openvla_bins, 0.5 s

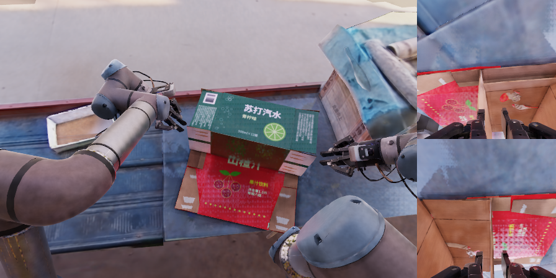R 381 64 884, -66 17 74, -30 84 -46, 27. L -101 -49 1004, 68 56 48, 35 -82 45, 24. Camera 995, 0 -48 -87

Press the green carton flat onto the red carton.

127 113 109 121 140 120 48 132 121 144 127 135 136 39
